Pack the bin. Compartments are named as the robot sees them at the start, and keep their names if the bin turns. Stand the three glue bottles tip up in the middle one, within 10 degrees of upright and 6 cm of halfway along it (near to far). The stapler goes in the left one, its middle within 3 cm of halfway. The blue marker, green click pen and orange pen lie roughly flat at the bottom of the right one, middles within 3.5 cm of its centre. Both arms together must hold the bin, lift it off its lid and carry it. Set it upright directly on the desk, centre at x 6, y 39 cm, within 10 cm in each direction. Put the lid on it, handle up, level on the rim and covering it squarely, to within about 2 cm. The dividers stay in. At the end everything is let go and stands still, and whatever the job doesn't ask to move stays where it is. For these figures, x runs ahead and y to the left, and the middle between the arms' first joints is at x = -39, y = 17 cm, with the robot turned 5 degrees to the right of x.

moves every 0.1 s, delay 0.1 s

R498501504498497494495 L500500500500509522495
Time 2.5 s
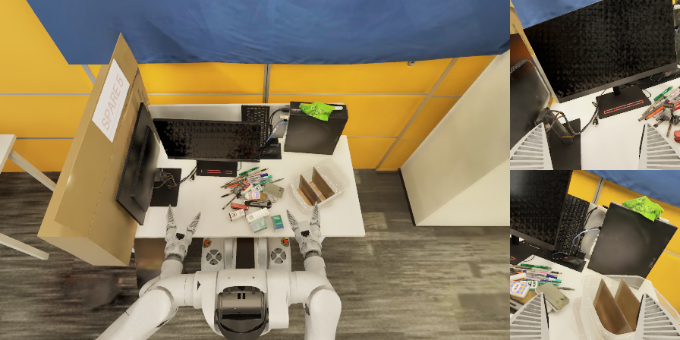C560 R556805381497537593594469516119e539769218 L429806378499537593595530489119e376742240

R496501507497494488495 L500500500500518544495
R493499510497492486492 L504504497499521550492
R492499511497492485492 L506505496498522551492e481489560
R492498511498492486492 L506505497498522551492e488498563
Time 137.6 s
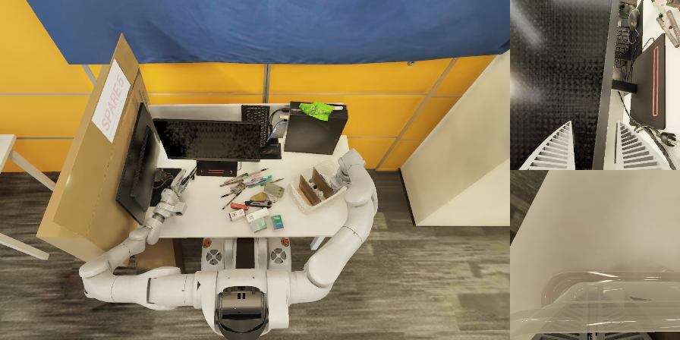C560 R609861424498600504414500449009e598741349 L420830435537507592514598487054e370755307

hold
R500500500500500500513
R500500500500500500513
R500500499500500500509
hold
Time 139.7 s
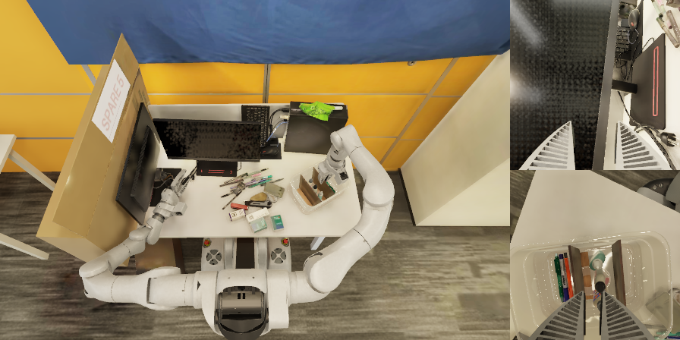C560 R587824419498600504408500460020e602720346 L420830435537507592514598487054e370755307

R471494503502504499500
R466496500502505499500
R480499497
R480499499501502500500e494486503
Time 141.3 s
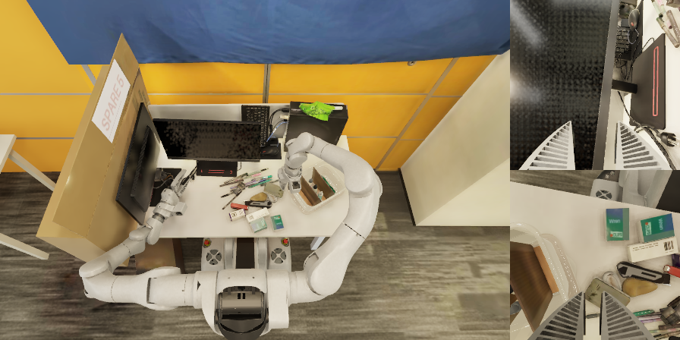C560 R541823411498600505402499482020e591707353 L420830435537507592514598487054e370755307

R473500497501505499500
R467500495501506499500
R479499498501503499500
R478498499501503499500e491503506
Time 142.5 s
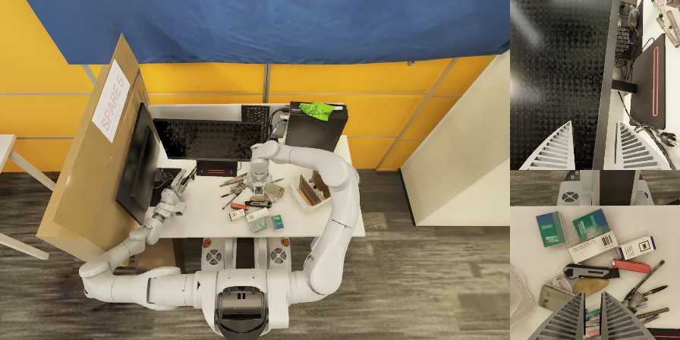C560 R508823405500600506400500501020e574706361 L420830435537507592514598487054e370755307

R472512497501506500500e482514509
R468516495500506500500
R480511495500503499500
R483516498500503499500
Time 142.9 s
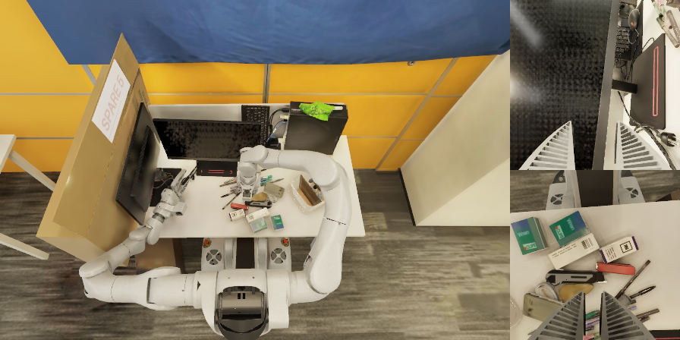C560 R497827404500600507400500507020e567710364 L420830435537507592514598487054e370755307

R479523499500505500500
R477526498500505500500
R484519498
R489518499
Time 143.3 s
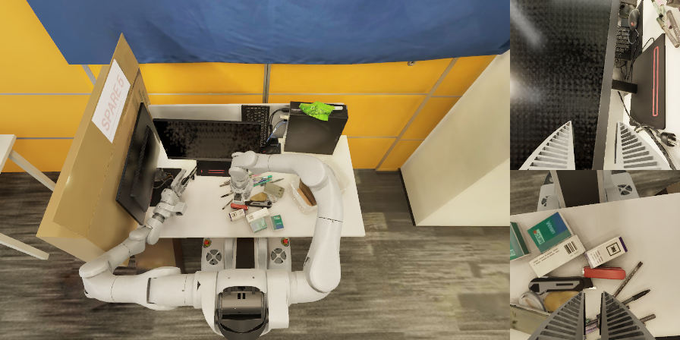C560 R490835403501600507401501513020e560715366 L420830435537507592514598487054e370755307

R492518501500502500500
R494517501
R496515501
R498513502
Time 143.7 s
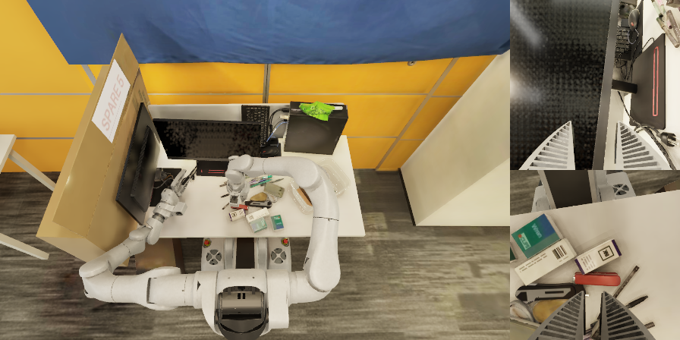C560 R486840403501600506401500514020e556720367 L420830435537507592514598487054e370755307

R500511503501501500500
R501510503
R502509503
R502508503
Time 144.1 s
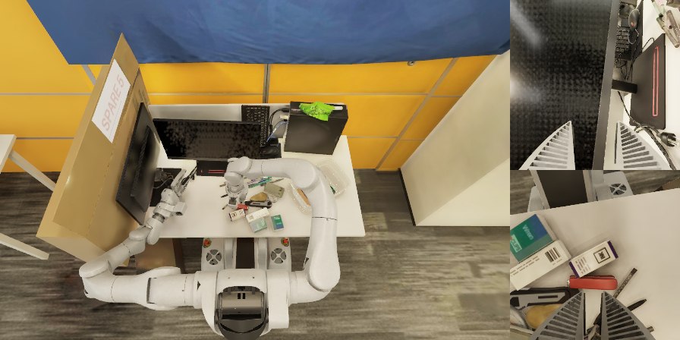C560 R484844403500600506401499515020e555722368 L420830435537507592514598487054e370755307

R503508503
R503509503
R503507503
R503504503
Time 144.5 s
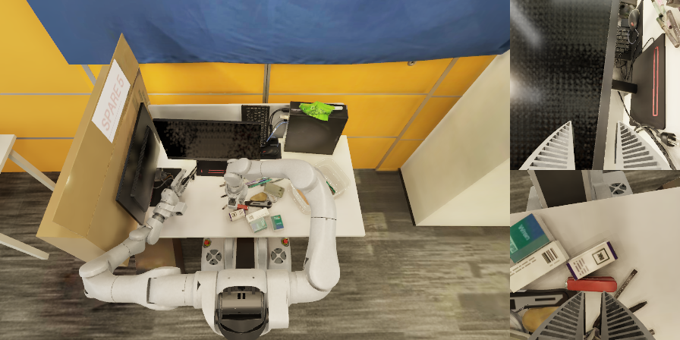C560 R484846402500600506401499515020e554724368 L420830435537507592514598487054e370755307

R504503504
R504503504
R502502502
hold
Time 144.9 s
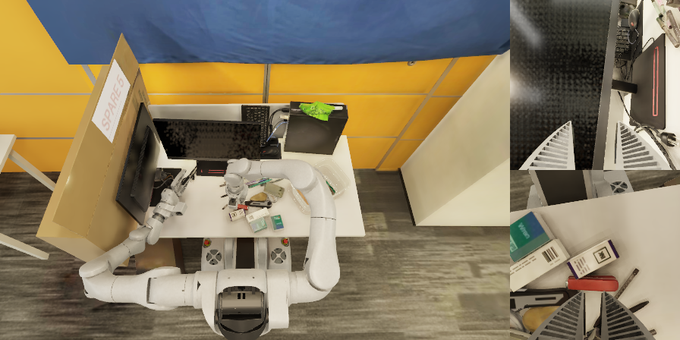C560 R484846403501600507401500515020e554724368 L420830435537507592514598487054e370755307

hold
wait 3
R500506500500501500540
R501511500500501500540
R501514499500500500540
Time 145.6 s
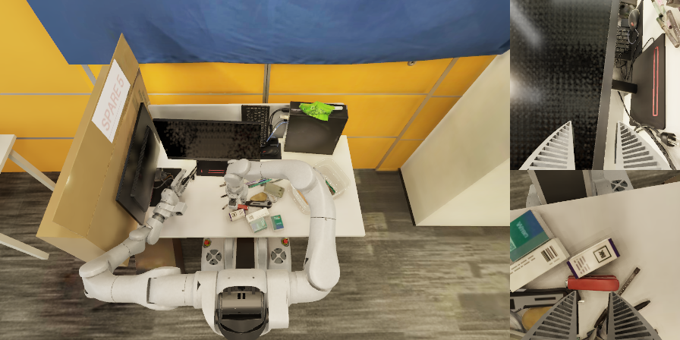C560 R485848404501600507401500516047e554725368 L420830435537507592514598487054e370755307

R500514499500500500540
R500514499500500500540
R500514500500500500528
R500514499500500500514
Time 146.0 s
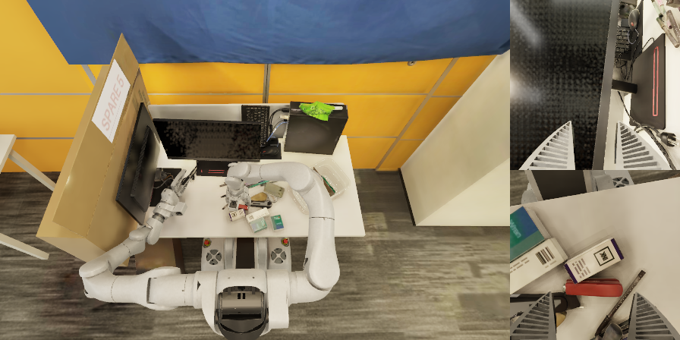C560 R485854404501600507401500516103e553728368 L420830435537507592514598487054e370755307

R500514499500500500505
R500513499
R500512500
R500510500
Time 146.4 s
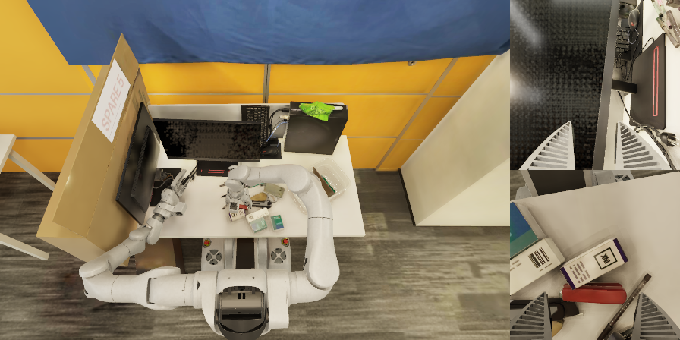C560 R485859404501600508401500516111e552732368 L420830435537507592514598487054e370755307

R500506499
R500504498
R500505499
R500506499e500509499
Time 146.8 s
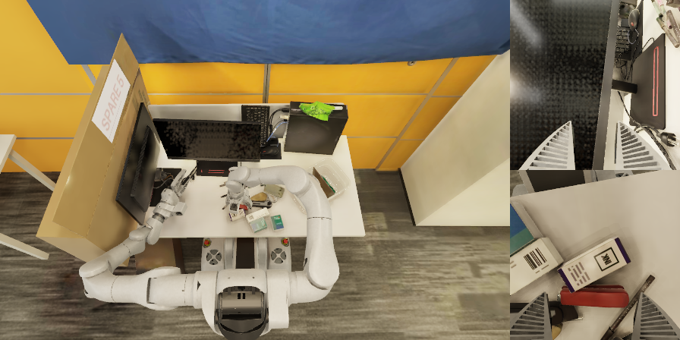C560 R485861404501600508401500516111e552734367 L420830435537507592514598487054e370755307

R499506499e500510499
R498505498
R498503498
R497501498
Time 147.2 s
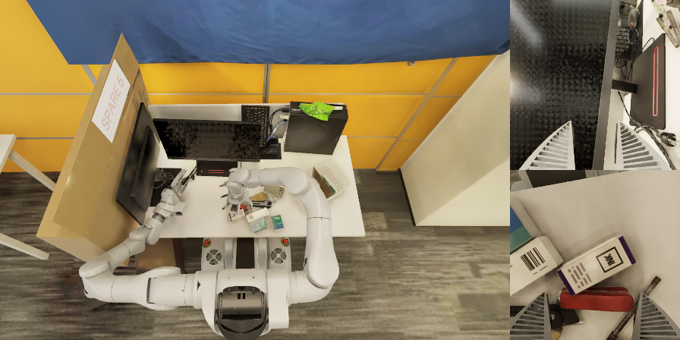C560 R486864404502600508401500516111e552737367 L420830435537507592514598487054e370755307

R497499499
R497498499
R497498498
R497498498
R497498499
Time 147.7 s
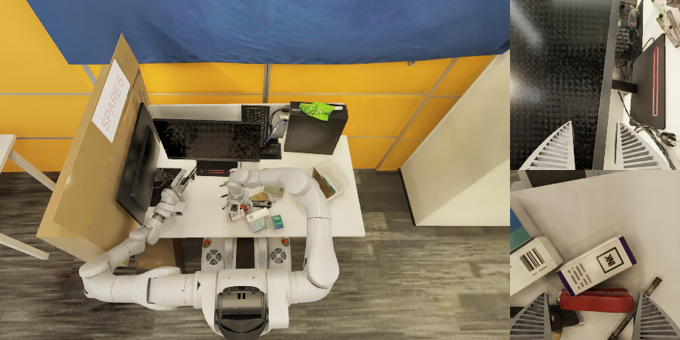C560 R486865404501600508401500516111e552737367 L420830435537507592514598487054e370755307

hold
hold
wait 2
R500500500500500500495
R500500500500500500495
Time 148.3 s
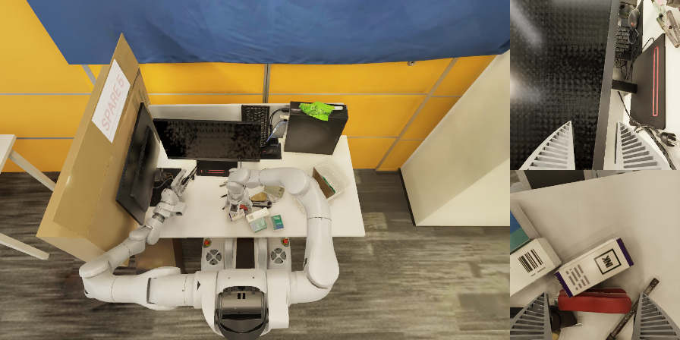C560 R485864404501600507401500516111e552737367 L420830435537507592514598487054e370755307

R500500500500500500495
R500500500500500500495
R500500500500500500495
R500500500500500500495
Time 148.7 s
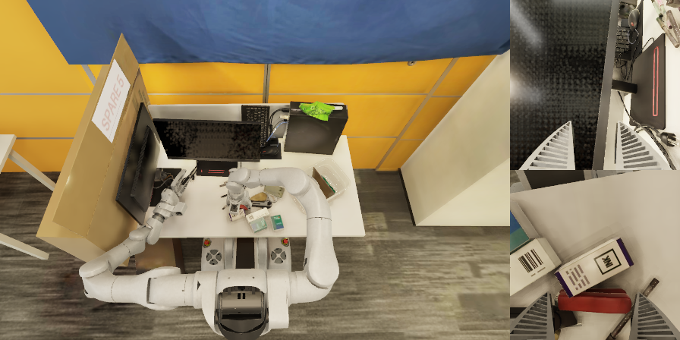C560 R485864404501600507401500516103e552737367 L420830435537507592514598487054e370755307

R500500500500500500495
R500500500500500500495
R500500500500500500495
R500500500500500500495
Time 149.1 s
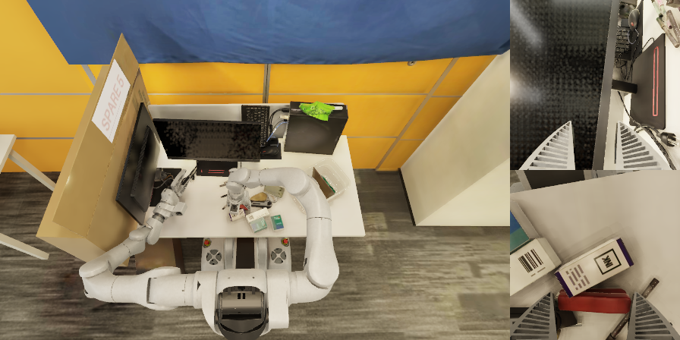C560 R485864404501600507401500516096e552737367 L420830435537507592514598487054e370755307

R500500500500500500495
R500500500500500500495
R500500500500500500495
R500500500500500500507
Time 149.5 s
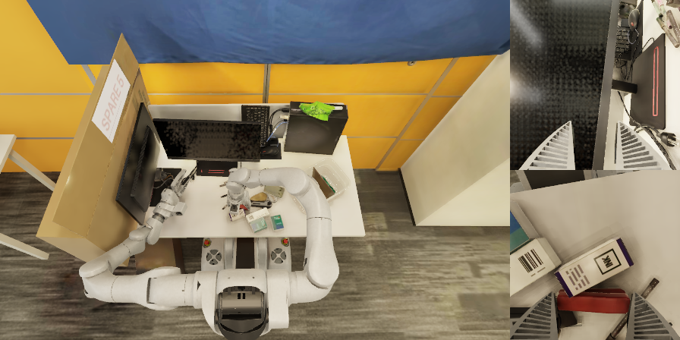C560 R485864404501600507401500516094e552736367 L420830435537507592514598487054e370755307

R500476499
R500453497
R509443503501503500500
R519444506501506500500
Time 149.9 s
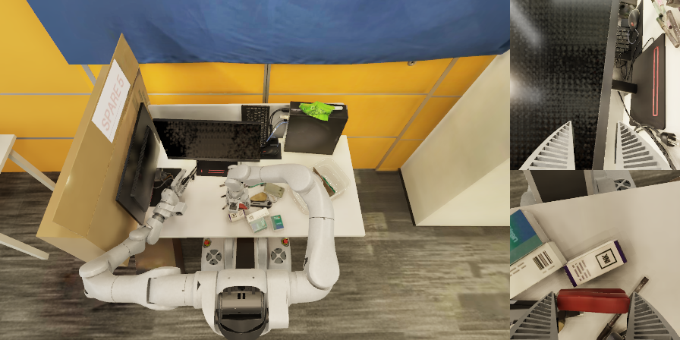C560 R485853402501600506401500515094e555730367 L420830435537507592514598487054e370755307

R527459507501508500500e531475495
R531473508501509501500e531485494
R535481507500510500500
R524487507501507500500
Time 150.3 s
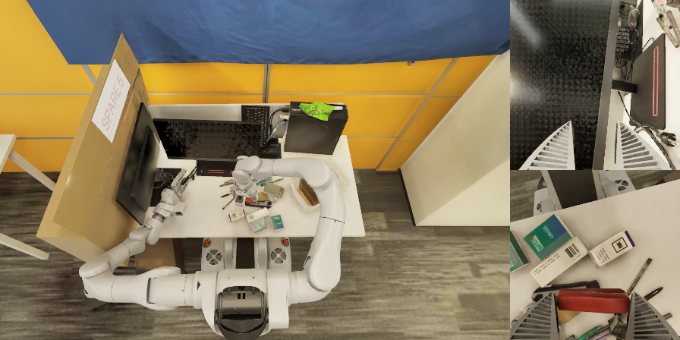C560 R495838403502600507403500525094e565720366 L420830435537507592514598487054e370755307

R525490505501507500500
R531488504500509500500
R536485506500510500500
R525489505500507500500
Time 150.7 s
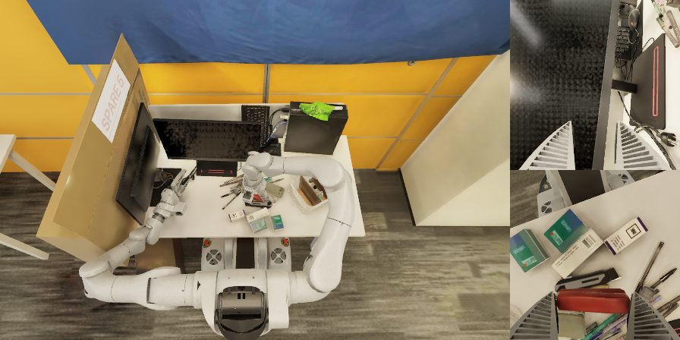C560 R506834405502600507406500534094e574716363 L420830435537507592514598487054e370755307

R525491504500508500500
R533490504500510500500
R538488505500511500500
R525491504500507500500
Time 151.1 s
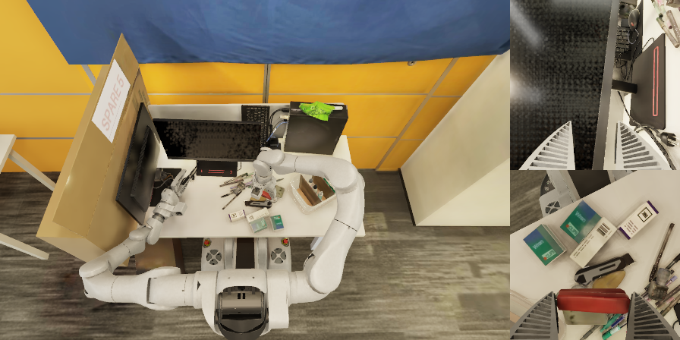C560 R517829407503600507410499544094e582713360 L420830435537507592514598487054e370755307

R526494503500508500500
R534495503500511500500e516490488
R539494504500512500500e518490486
R523493506501508500500
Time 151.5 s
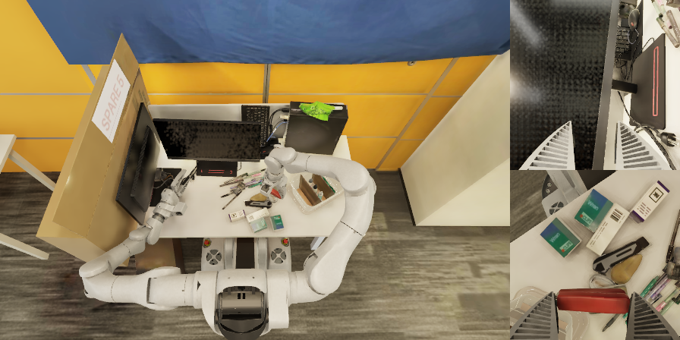C560 R529827408504600506416500555094e589710355 L420830435537507592514598487054e370755307

R524496504500509500500
R533499503500511500500
R539499504500513500500
R526499503500509500500
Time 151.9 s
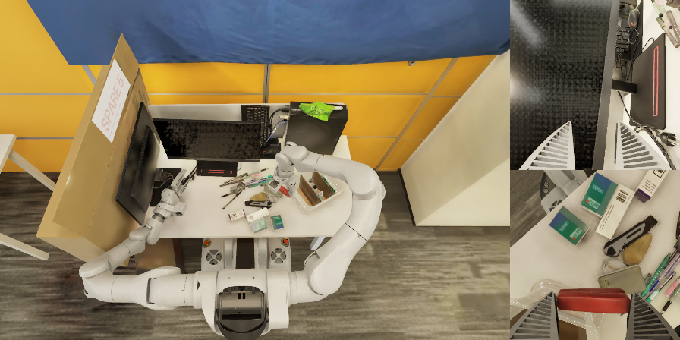C560 R540826410504600506424500565094e594709351 L420830435537507592514598487054e370755307

R526500503500509500500
R534502504500512500500
R537502505500513500500
R526501503500509500500
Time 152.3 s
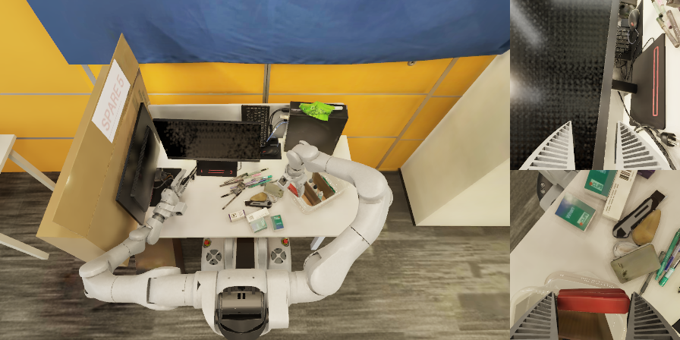C560 R552826412505600505433499574094e599710347 L420830435537507592514598487054e370755307

R522501502500508500500
R522501502500508500500
R521501502500508500500e505495494
R517501501500506500500e503494495
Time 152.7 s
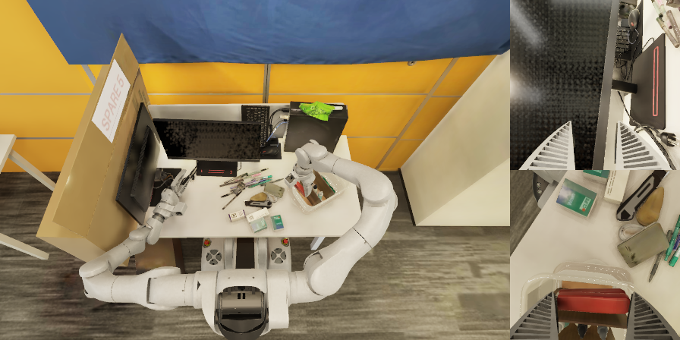C560 R560827413506600505441499581094e602711344 L420830435537507592514598487054e370755307

R513499504501504500500
R510500502501504500500
R509501501500504500500
R508500501500503500500
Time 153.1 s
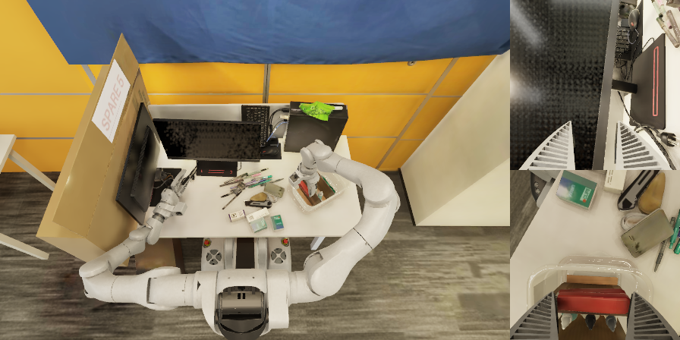C560 R565827414506600505445499583094e603710343 L420830435537507592514598487054e370755307

R508501500500503500500
R508502499500503500500
R509501500500503500500
R508500500500503500500e499494499
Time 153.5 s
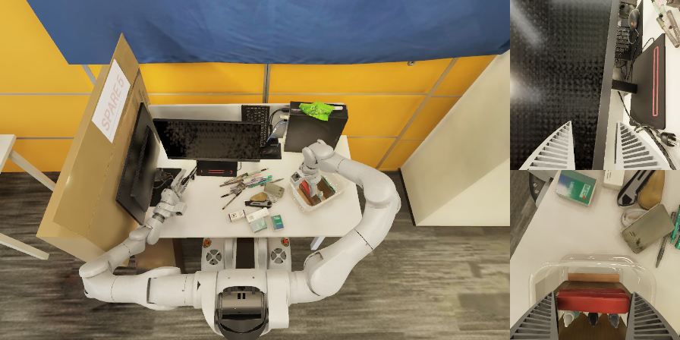C560 R567827414506600505447499585094e604710342 L420830435537507592514598487054e370755307

R505500500e498493500
R501498502
hold
hold
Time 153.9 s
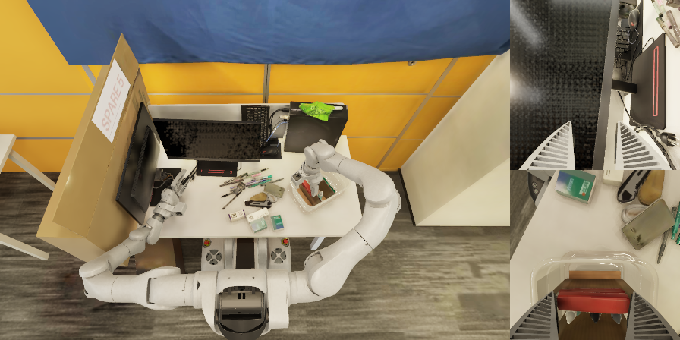C560 R568827414506600505448499586094e604709342 L420830435537507592514598487054e370755307

hold
hold
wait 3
R500515500
R500530501
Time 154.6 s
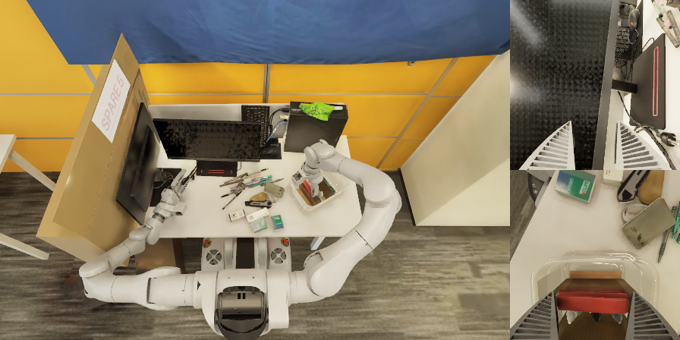C560 R568828414506600505449498586094e604709342 L420830435537507592514598487054e370755307

R501540497
R503526497
R503526498
R503533501
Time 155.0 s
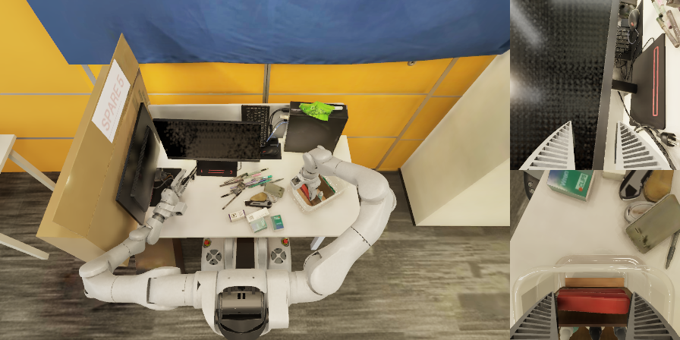C560 R568839414505600505449498586094e602714345 L420830435537507592514598487054e370755307

R502537498
R500524498e499519503
R500520500e500518502
R502522498
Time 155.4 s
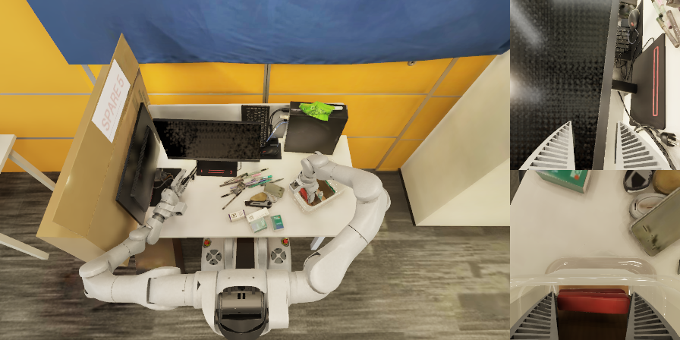C560 R568849415506600505449498586094e601720347 L420830435537507592514598487054e370755307

R502521499
R500516501
R500513501
R499511501
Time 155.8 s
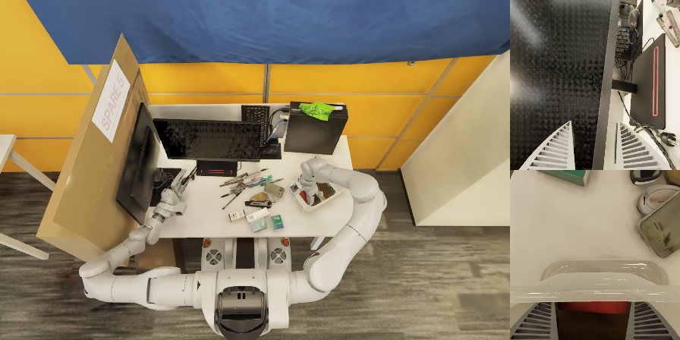C560 R569856414506600505449499586094e600724348 L420830435537507592514598487054e370755307

R499508501
R499507501
R499506501
R499507501
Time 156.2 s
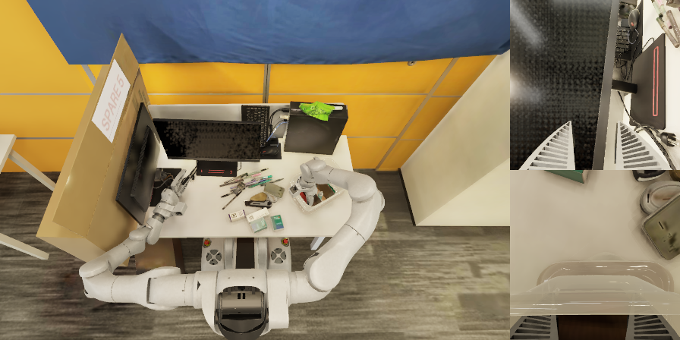C560 R569859414506600505449499586094e600726349 L420830435537507592514598487054e370755307

R500507502
R500506501
R498504501
R498502501
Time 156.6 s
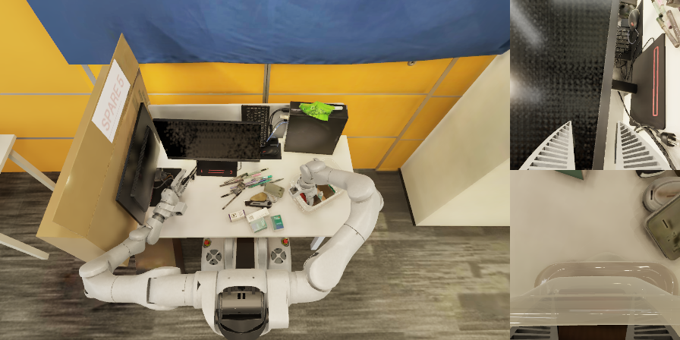C560 R569861414506600505450499586094e599727349 L420830435537507592514598487054e370755307

R499501501
hold
hold
hold
hold
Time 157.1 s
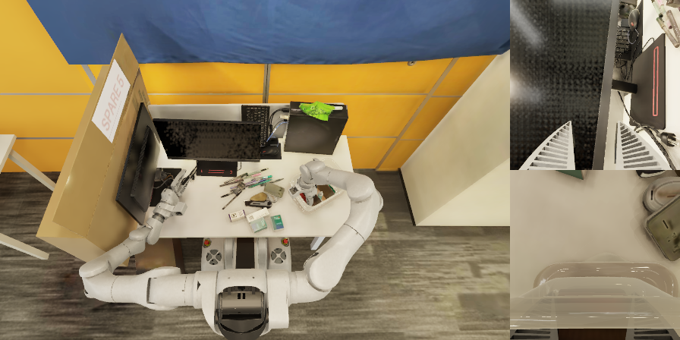C560 R569862414506600505449499586094e599728349 L420830435537507592514598487054e370755307

hold
hold
R499500500500500500514 L500500500501500500495
R499500500500500500510 L500500500501500500495
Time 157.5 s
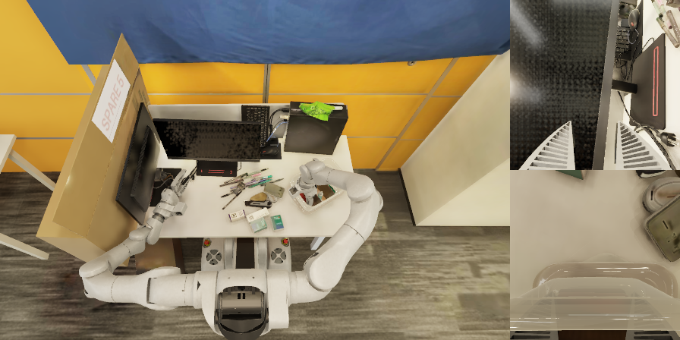C560 R569862414506600505449499586096e599728349 L420830435537507593514598487053e370755307

R500500500500500500505
hold
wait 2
R500487500 L514497494501500505500
R500473500 L527495488501500510500
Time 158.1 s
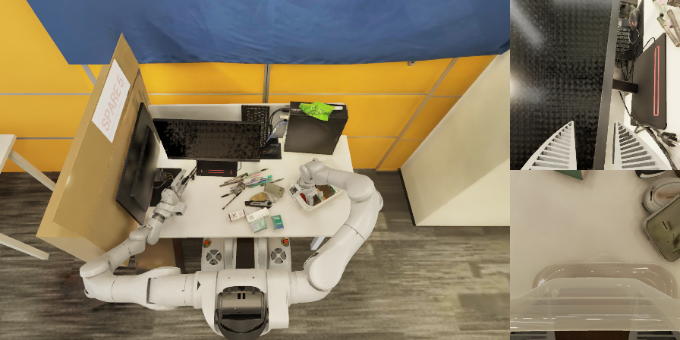C560 R568861414506600505449499586103e599727349 L421830434537507593513598488049e370755307

R502464503 L530494485501499513500
R503477502 L516496491501499508500
R503477501 L517496490500499507500
R503471498 L525495487500499511500
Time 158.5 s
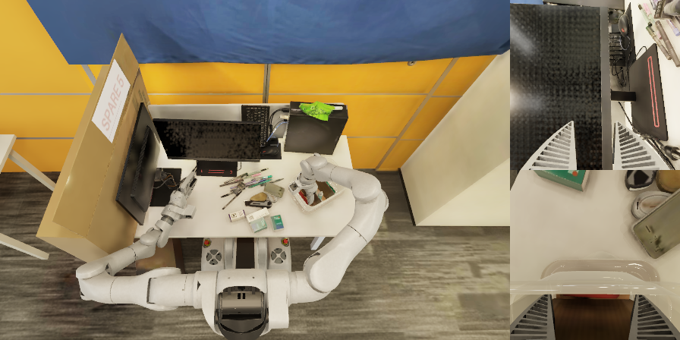C560 R568851414506600505448499586103e601722347 L432827430536510593499599489049e369753305

R502465501e508489490 L530493485501499512500e500506491
R502478501e506495493 L517496491501499507500e501508492
R502477502 L519504485499499507500
R503470500 L526498485500499511500
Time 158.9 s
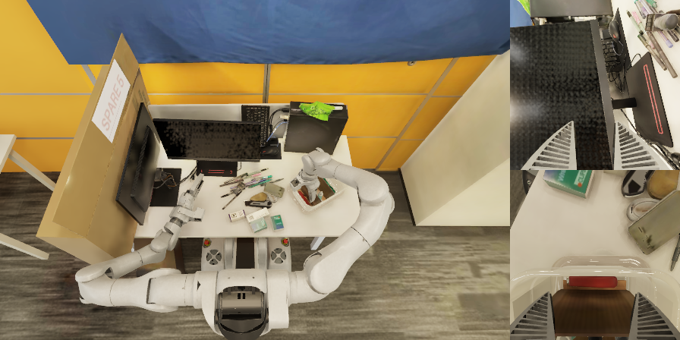C560 R568841414506600505449499586103e603718344 L442825426534514593485598490049e369754303

R502465502 L530492486501499511500
R501477501 L518494492500499506500
R505482501501496502500 L518493494501499506500
R511480500501492502500 L526492490501500510500e507521496
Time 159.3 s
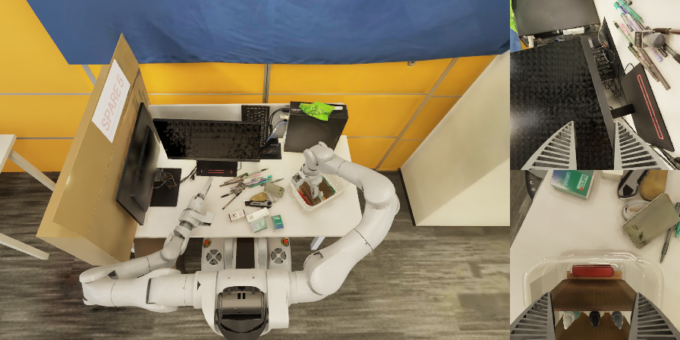C560 R569831415506600506448498585103e605714342 L452824420531519593471595491049e371759302

R516477501501492501500 L531490488501500510500e510525496
R511484502501495501500 L519498489499499506500
R513492502501494501500 L519497492499499506500
R519496501501490501500e506497489 L527493491501500511500
